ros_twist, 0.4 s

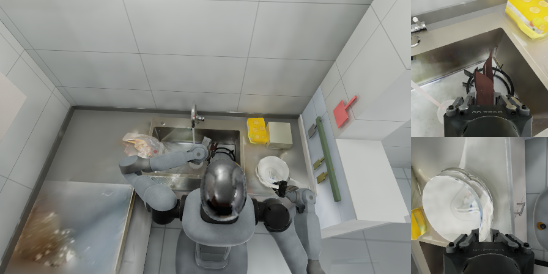R 237 -338 305, 46 21 -86, -89 16 -43, 22. L 444 33 303, 48 -25 -84, -41 -91 3, 33. Camera -199 40 1590, 50 3 -86, 5 -100 0

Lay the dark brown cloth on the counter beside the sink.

right_twist: {linear: {x: 0.000, y: 0.000, z: 0.000}, angular: {x: 0.00, y: 0.00, z: 0.00}}
right_gripper: {position: 0.021}
left_twist: {linear: {x: 0.009, y: -0.246, z: 0.002}, angular: {x: -0.06, y: -0.10, z: -0.71}}
left_gripper: {position: 0.000}
